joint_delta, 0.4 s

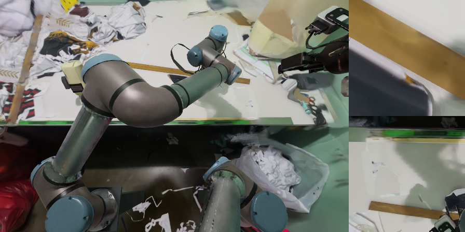R joints 45 -126 110 -94 -70 -41, 378 -361 433, 48 0 -88, 0 100 1, 87. L joints 43 -37 56 -109 -89 115, 649 -203 42, 0 0 -100, 31 -95 0, 32. Camera 77 -1 771, 42 -3 -91, -2 -100 2

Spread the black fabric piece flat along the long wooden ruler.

R500500500500500500501 L510402462634499510546
